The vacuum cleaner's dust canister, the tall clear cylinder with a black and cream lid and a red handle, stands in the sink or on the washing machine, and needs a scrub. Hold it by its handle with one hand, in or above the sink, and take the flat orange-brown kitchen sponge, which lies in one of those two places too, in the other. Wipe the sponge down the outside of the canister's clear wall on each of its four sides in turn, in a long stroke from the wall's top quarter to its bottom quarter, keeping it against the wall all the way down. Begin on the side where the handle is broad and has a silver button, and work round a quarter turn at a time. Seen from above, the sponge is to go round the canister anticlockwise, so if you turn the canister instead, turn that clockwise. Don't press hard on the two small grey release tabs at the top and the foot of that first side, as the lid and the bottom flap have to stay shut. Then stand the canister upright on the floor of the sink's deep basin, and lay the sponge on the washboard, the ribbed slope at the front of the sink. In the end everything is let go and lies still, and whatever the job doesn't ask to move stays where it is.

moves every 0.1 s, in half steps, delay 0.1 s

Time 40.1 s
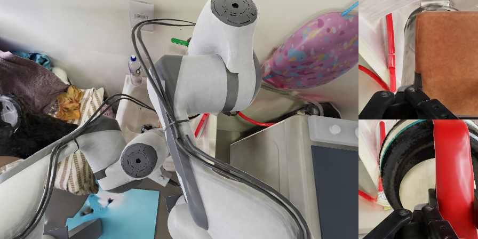C571 R525641322499599515410493542034e541585193 L512683295521590538412501548064e413583203

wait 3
L500500506
L502500512
L504502520
L506504525
L509512531
L513520536
L514534538
L516546539
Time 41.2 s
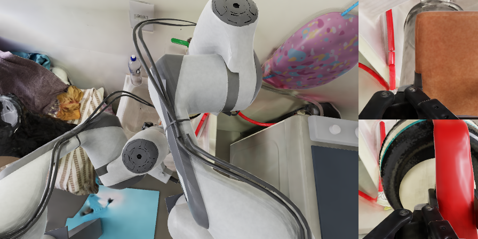C571 R526641322499599515410493542034e541585193 L513684298522590537413501548064e414584206

L516570537
L517588535
L520598529
R497500497 L523604528
R496500495 L526606530
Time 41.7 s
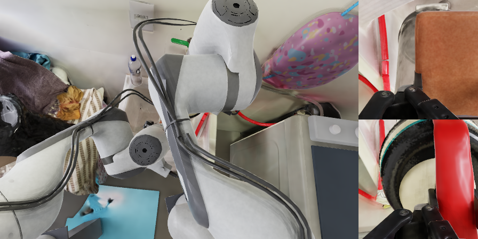C571 R526641323499599515410492542034e541585194 L513698302519591537413499549064e417588216

R496500495 L526604530
R496500495 L527602532
R496500495 L528602531
R496500495 L528600529
R496500495 L528602529
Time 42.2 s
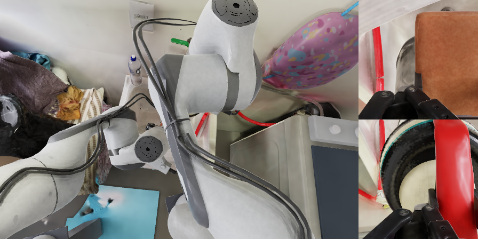C571 R526641323499599515410492542034e541585194 L514716305519591537413499548064e424595226

R496500495 L528604529
R496500495 L528602529
R496498495 L527588527505500494490
R497498497 L524574524505500496490
R495498497 L510532497
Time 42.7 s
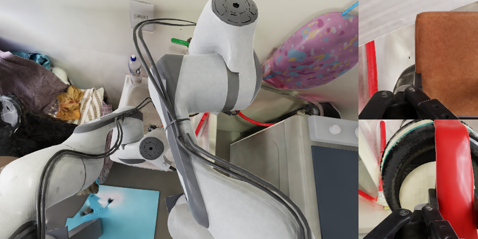C571 R526641322499599515410493542034e541585194 L516732308519591537412499548064e430603233

R496498499 L494494468
R496500499 L479464446
L473458446
R497498505503518501490 L465446442
R500498506501534502490 L461438441
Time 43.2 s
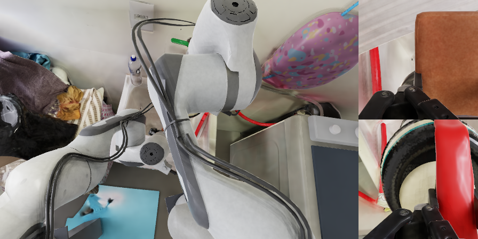C571 R525641322499599514410493543034e541585194 L516730304520590538413499549064e431602230

R502498508500550500490 L458434438
R504498507498556501490 L458430433
R507498510498560501490 L461426435
R510498512498562501490 L460424439
R512500511498562501490 L460422452
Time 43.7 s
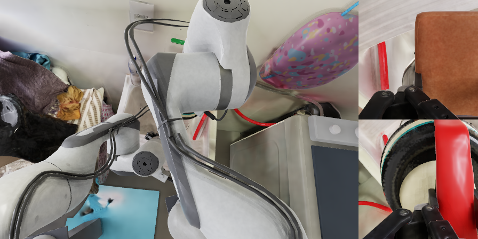C571 R524641322502599513427492568034e538585194 L514718297522589539413500548064e425593222

R512500511498562501490 L461420462
R512500511499564503490 L466420471
R512498511499564503490 L472422477
R511498509499564503490 L475422481
R511498509499562503490 L478424484
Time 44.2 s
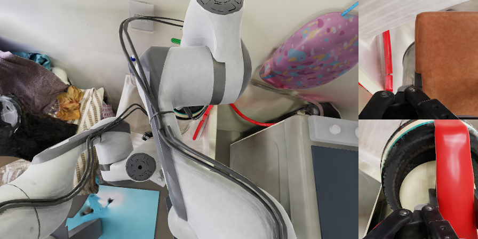C571 R524641322504599510457492590034e534585196 L512702295522590539412501548064e418587212

R511498509499562503490 L479424486
R511500509499562503490 L479424488
R514500510499564503490 L483428493
R514500510499564503490 L487432500
R514500510499564503490 L494448508
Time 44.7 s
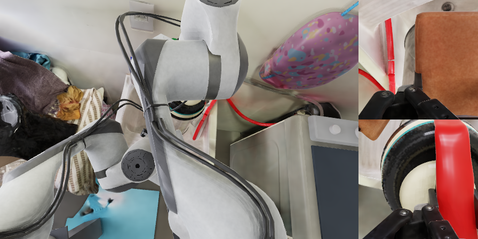C571 R524641323505600508491492599034e531585198 L511688294522590539412500548064e414584205

R513500508499564503490 L501464516
R513500508499564504490 L506480519
R513500508499564504490 L509490522
R513500508501546502490 L514502525
R513500507500530500490 L517512528
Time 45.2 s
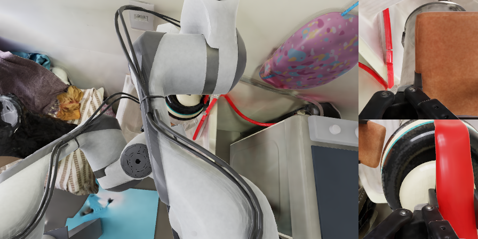C571 R524641323505600506526493596034e528585199 L512682297521589540412499548064e414583204

R513500507500518500490 L518532530
R514500504500512500490 L518548530
R514500504500510500490 L515572527
R514500504498510501490 L515588527
R511500503498508501490 L517598528
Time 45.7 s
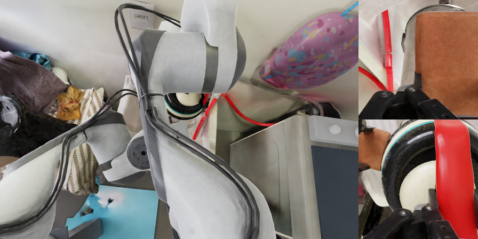C571 R525641324505600506531492595034e527585200 L513690300520590538413499549064e417586210

R507500502 L517604528
L518606526
L522604524
R495502497 L524602524
R494502495 L524602524
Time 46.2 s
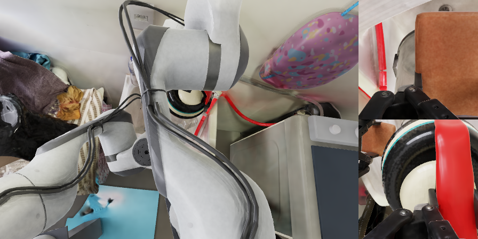C571 R526641324506600506534493594034e526585201 L514708303519591537413498549064e422591220

R497502497 L524600524
R499500496 L525602526
L525604528
L525602528
L525590526
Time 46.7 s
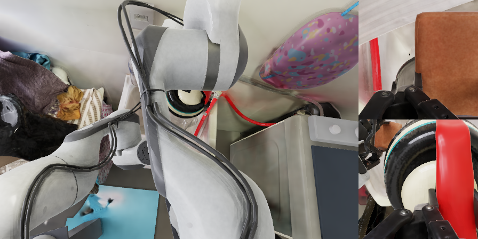C571 R526641324506600506534493594034e526585201 L515726305519591537412498548064e429599227

L524578524
L513540507503500495490
L503510491503500495490
L496486480505500494490
L490476476505500494490
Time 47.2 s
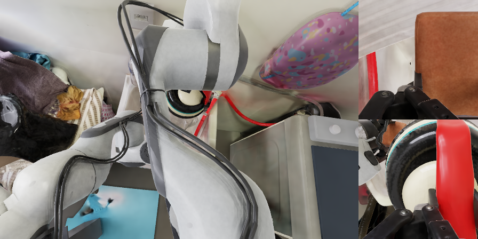C571 R526641324506600505534493594034e526585201 L516734305519591537412499548064e434604231

L487474471
L482472468
L480474469
R501502504 L478476469
R504500505 L478480469
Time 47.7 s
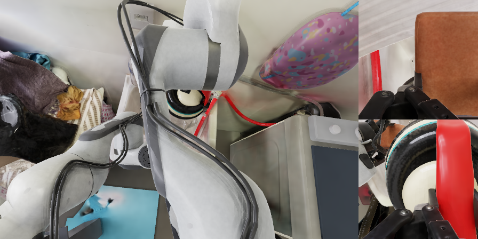C571 R525641323505600504534494594034e526585201 L516731303520590538412499548064e434602228

R504500505 L477484467
R504500505 L480488469
R504500505 L483490472
R504500505 L485492478
R502502506 L486494481
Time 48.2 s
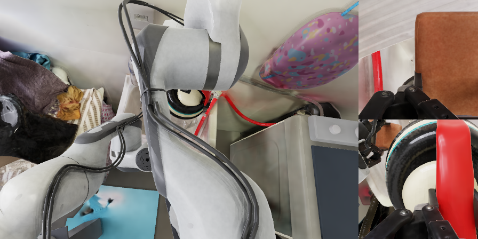C571 R526641323505600504534494594034e526585201 L515729301520590538412499548064e432600227

R502502506 L486496481
R502502506 L488496483
R501502504 L489496485
R503502501 L492496488
R504502499 L496496493
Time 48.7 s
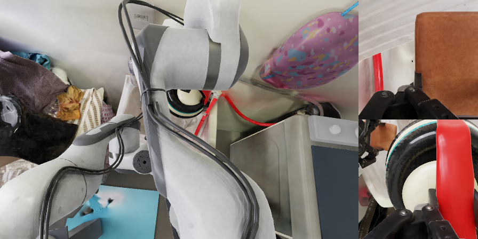C571 R525640324505600505534493594034e526585201 L513729299521590538412500548064e432599225

R504502499
R504502499
L503502503
L503504503
L503504503
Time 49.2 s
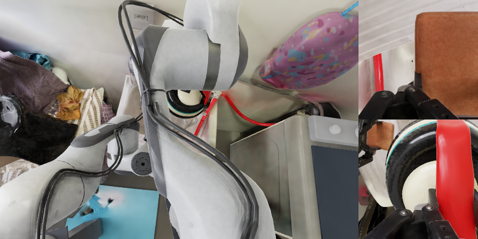C571 R526641324505600505533493594034e527584202 L513728298521590538412500548064e431598225

L503504503
L503504503
L503504503
L503504503
L503504503
R482512516499504498490 L487508500493494504490
R463526535497510499490 L472512496488486508490
R445540551494514500490 L458514492482478510490
R434548563491518499490 L450516486479476513490
R433550567489520499490 L443514480476478512490
R436548570490522501490 L442512476474478512490
